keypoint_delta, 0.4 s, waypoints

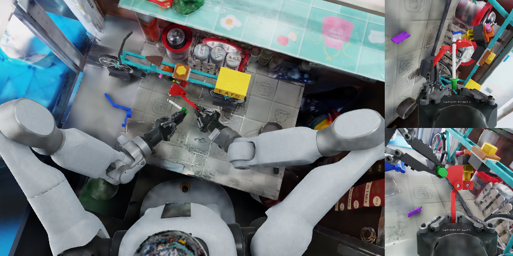R 14 1103 280, -50 54 68, 61 -34 72, 11. L -26 1014 236, 70 27 66, -20 -81 54, 12. Camera 1182, 0 98 18, 100 0 0

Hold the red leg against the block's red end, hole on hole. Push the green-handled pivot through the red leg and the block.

R513492520507497508494505493 L522506523526487472522468485
